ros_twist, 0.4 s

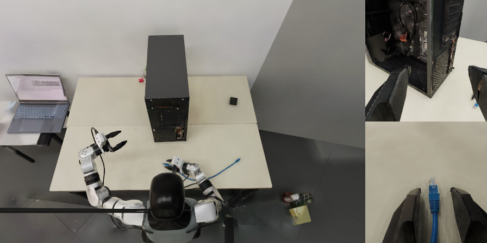R 288 23 12, 32 87 -37, 94 -34 0, 31. L 340 227 258, 56 -83 -7, -83 -56 1, 58. Camera -112 -33 1160, 51 -3 -86, -3 -100 2

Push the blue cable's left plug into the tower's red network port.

right_twist: {linear: {x: 0.001, y: 0.000, z: -0.015}, angular: {x: 0.01, y: 0.00, z: 0.01}}
right_gripper: {position: 0.032}
left_twist: {linear: {x: 0.000, y: 0.000, z: 0.000}, angular: {x: 0.00, y: 0.00, z: 0.00}}
left_gripper: {position: 0.058}
